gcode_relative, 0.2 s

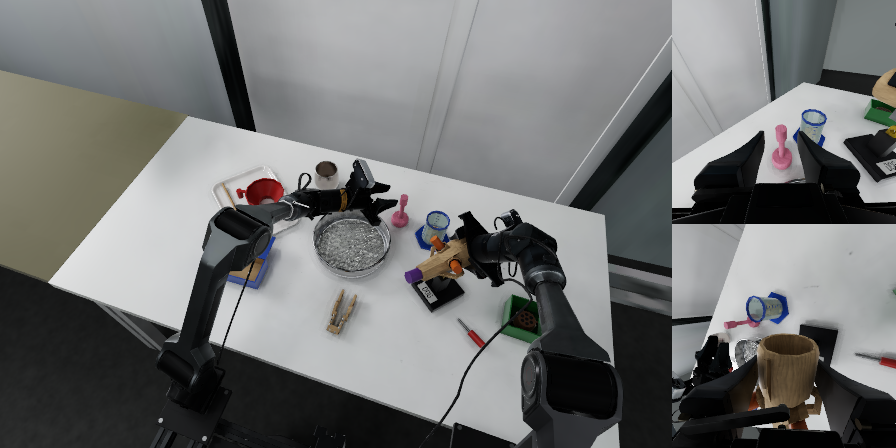R 419 -165 169, 35 36 -87, -59 -64 -50, 64. L 547 37 137, 59 -76 -28, -80 -60 -4, 42. Camera -109 -50 928, 55 19 -82, 33 -95 -1

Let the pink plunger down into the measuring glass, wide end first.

T1 G91 G1 X0.0 Y0.0 Z0.0 A0.0 B0.0 C0.0 S52.1
T2 G91 G1 X-1.3 Y0.7 Z-5.8 A-0.3 B0.5 C-0.6 S43.6
